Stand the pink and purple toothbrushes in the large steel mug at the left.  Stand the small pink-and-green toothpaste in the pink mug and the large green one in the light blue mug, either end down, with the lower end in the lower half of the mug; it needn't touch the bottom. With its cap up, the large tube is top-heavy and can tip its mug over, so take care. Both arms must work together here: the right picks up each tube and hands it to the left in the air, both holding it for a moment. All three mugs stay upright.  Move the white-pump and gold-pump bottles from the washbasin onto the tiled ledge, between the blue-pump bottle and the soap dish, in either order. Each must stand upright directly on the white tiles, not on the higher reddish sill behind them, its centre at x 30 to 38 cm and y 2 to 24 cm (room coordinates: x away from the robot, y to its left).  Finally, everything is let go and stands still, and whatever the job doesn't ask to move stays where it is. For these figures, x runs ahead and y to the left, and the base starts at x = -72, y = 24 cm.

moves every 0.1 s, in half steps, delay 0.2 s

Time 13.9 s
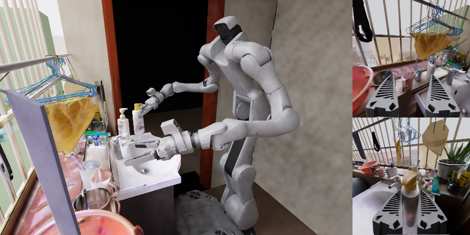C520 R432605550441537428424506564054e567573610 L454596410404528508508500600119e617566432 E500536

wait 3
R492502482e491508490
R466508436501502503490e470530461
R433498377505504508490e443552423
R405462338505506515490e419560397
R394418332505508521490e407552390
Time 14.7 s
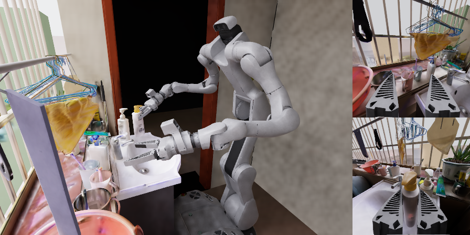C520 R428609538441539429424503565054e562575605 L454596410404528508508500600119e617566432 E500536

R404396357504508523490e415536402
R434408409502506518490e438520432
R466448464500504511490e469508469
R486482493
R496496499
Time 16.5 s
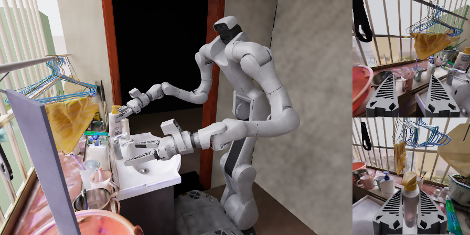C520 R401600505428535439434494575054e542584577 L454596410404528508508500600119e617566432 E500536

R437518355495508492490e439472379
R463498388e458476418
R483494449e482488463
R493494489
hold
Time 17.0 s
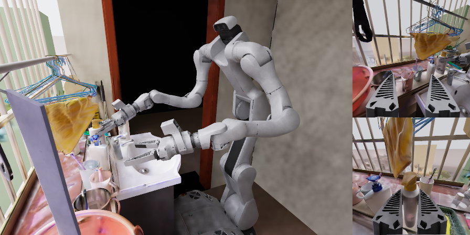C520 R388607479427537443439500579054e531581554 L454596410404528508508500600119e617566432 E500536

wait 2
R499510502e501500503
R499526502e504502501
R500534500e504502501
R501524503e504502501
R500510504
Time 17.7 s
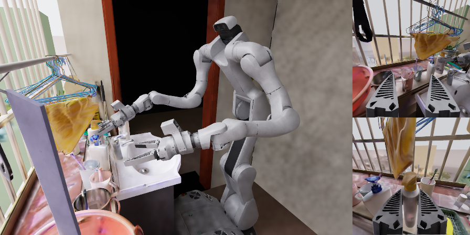C520 R387610478427537443439500579054e531581553 L454596410404528508508500600119e617566432 E500536

R500504504
R501506503
R501506503
R502504501
hold
hold
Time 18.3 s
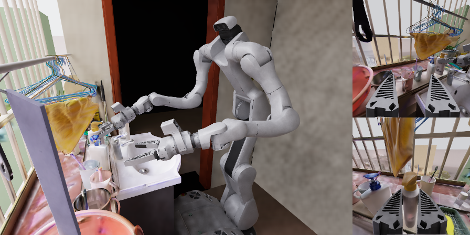C520 R387611479426537443439500579054e531581553 L454596410404528508508500600119e617566432 E500536

R502502501500500500523
R502502501500500500523
R500502500500500500519
hold
hold
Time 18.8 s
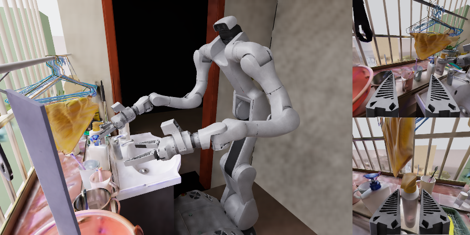C520 R387611479426537443439500579074e532581553 L454596410404528508508500600119e617566432 E500536

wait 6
R504498506e504502506
R517492523e517508517
R536484546e537514533
R557480560501502498500e553516548
R573476562e564516556
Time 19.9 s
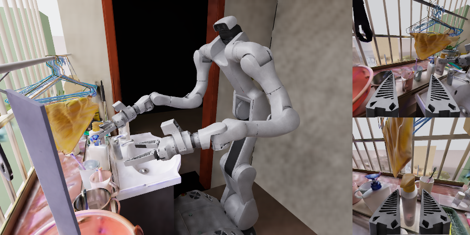C520 R390608483426536443439500579075e535582557 L454596410404528508508500600119e617566432 E500536

R582474561e567512560
R582472550e564508556
R571476539503498499500e553502546
R549488523e534500530
R524500509e517500513
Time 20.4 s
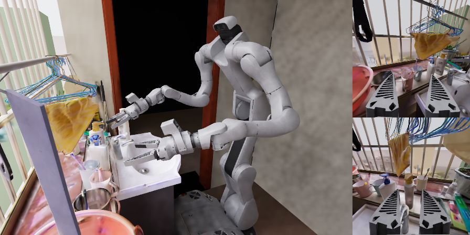C520 R407599495426536444439500580075e547584568 L454596410404528508508500600119e617566432 E500536

R509504504
R504504501
R502504501
hold
hold
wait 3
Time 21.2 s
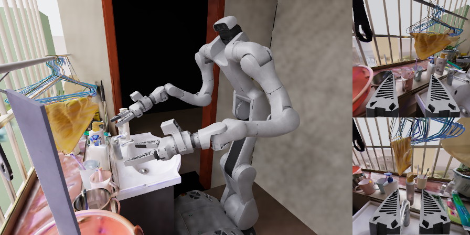C520 R410599497426537443439500579075e552584571 L454596410404528508508500600119e617566432 E500536

hold
R500500504e501500503
R500502513501504503500e510500508
R499504525500512504500e522498515
R502506535500518504500e533496521
R507508543500522504500e542494524
R512508558500526506500e551492530
R520510567498528506500e558488534
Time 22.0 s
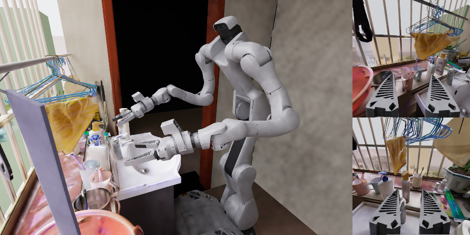C520 R410601505419535453449497586075e557584575 L454596410404528508508500600119e617566432 E500536

R528516579497530503500e559484537
R536518586496534500500e559482537
R543522591496536499500e558478534
R549524591497534497500e554476533
R554526591496532494500e550476532
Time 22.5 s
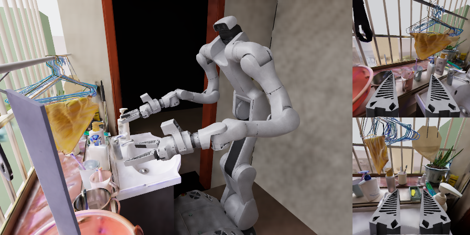C520 R416604526408532478476498597075e570580582 L454596410404528508508500600119e617566432 E500536

R554528582496530492500e543476527
R550526570498526493500e535480522
R540520553498520495500e525484518
R525512531497512497500e515490510
R512504509e507496505
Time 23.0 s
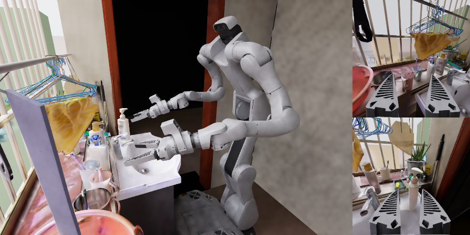C520 R428610546407536501500499600075e580575588 L454596410404528508508500600119e617566432 E500536

R504500500
hold
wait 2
R485506499e489506494
R447522499502500501500e463522473
R401538501e429538450
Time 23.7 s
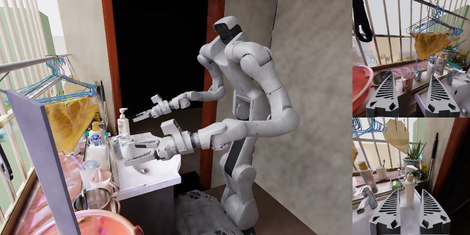C520 R427612547407537502502500600075e577577586 L454596410404528508508500600119e617566432 E500536

R375542502e411542436
R380534500e410534438
R416520496497500501500e434520454
R458506497e468508477
R487498501
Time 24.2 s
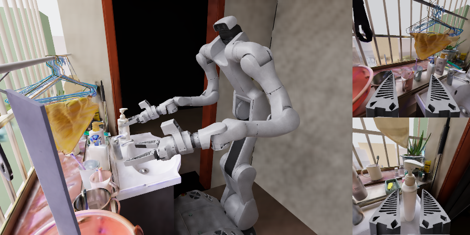C520 R405620547407537502502500600075e566582578 L454596410404528508508500600119e617566432 E500536

R495496502
R495496502
R495496502
R495496502
R497498503
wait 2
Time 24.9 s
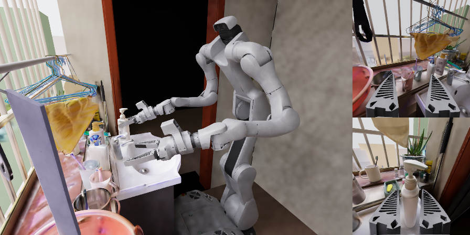C520 R404620547407537502502501600075e563583576 L454596410404528508508500600119e617566432 E500536

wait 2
R500500500500500500460
R500500500500500500460
R500500500500500500477
R500500500500500500479
R500500500500500500479
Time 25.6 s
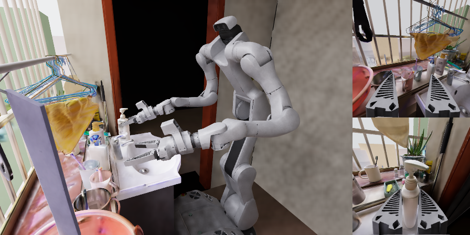C520 R404620547407537502502501600056e562583577 L454596410404528508508500600119e617566432 E500536

R500500500500500500479
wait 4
R495488492498494499490e493502508
R485454467492478499490e481504533
R485404426487458501490e466504562
R504366393485444505490e456500577
R532366382487442506490e457494576
R538406410494458504490e470494553
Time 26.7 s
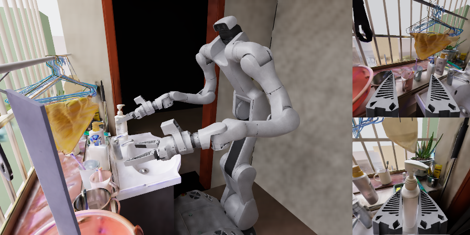C520 R402605535410536476477509597056e558583584 L454596410404528508508500600119e617566432 E500536

R523458457499480502490e485496524
R507488488
R501494496
R503494493
R502496494
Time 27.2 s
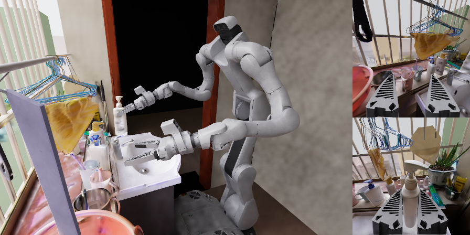C520 R407594524415534459460510591055e553582593 L454596410404528508508500600119e617566432 E500536

R501498496
R501498496
hold
hold
hold
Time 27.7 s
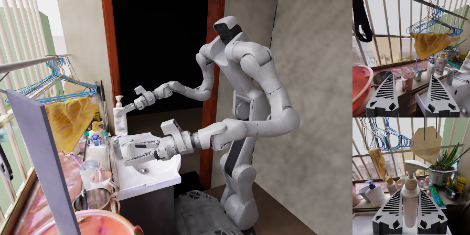C520 R407594524416534458460510591055e551582592 L454596410404528508508500600119e617566432 E500536

hold
R492504486e488502498
R474518456499494497490e459506491
R450532422500488496490e418508484
R427536404504486495490e384502478
R411536407510488497490e366494475
R396530431515492499490e361482478
R391520459516496502490e372472482
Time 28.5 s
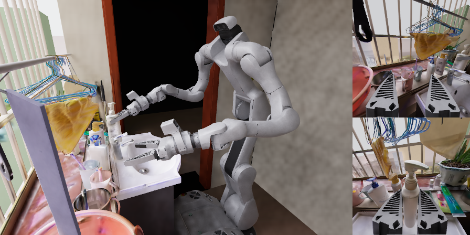C520 R395605502423540451450510586055e532582589 L454596410404528508508500600119e617566432 E500536

R400506488516500504490e396470487
R428498503511502504490e433478490
R464492506506502502490e470488495
R488496504
R497502503
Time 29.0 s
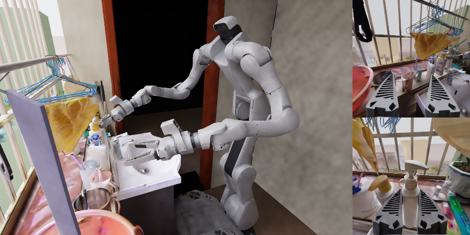C520 R379607498423543454449502586055e513578586 L454596410404528508508500600119e617566432 E500536

R499506504
R499506502
R499506502
R499504502
hold
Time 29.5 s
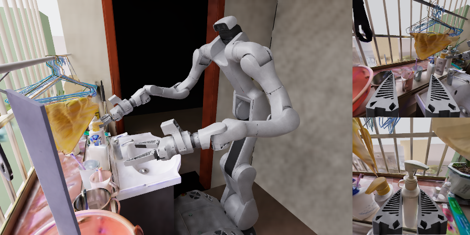C520 R379607498423544454449502586055e512578586 L454596410404528508508500600119e617566432 E500536

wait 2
R500510500e504502500
R500528500e508504501
R500530500e508504501
R502520501e507502503
R500506500
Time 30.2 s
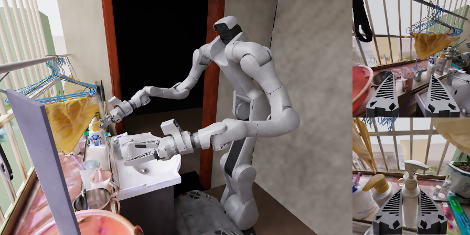C520 R379611498423544454450502586055e513578586 L454596410404528508508500600119e617566432 E500536

R502506501
R502506501
R502506501
R502506501
R501504503
R501504503
R502504501
R502504501
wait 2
R502502501500500500523 L500500500500500500460
R500502500500500500523 L500500500500500500460
